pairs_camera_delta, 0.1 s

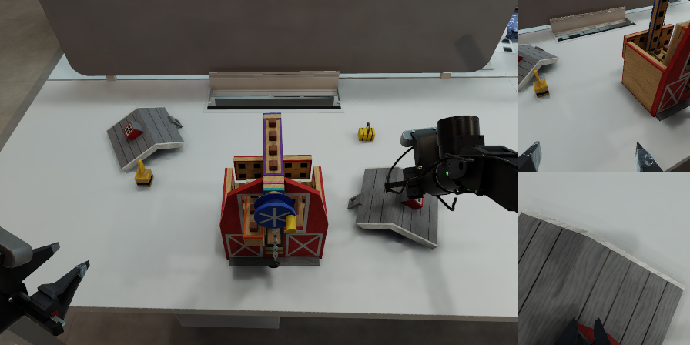R 319 26 787, -5 13 99, 99 -12 7, 11. L -275 125 541, 48 -44 76, 87 35 -34, 60. Camera 701, -3 -64 -77

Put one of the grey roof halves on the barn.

R: position x=+0 y=+9 z=-4 rotation rx=-1.3 ry=+0.6 rz=+0.8 grip=-1 | L: position x=+0 y=+0 z=+0 rotation rx=-0.1 ry=+0.0 rz=+0.0 grip=+1
